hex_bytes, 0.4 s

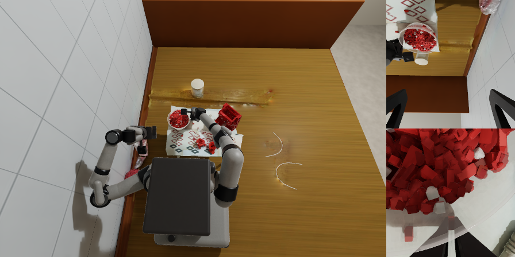R -23 1302 758, -23 96 17, 11 -15 98, 6. L -273 964 483, 2 83 55, -100 1 2, 90. Camera 1315, -2 89 46, 100 2 0

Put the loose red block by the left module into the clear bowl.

80781A75B800800800FDD80080080080080080001E
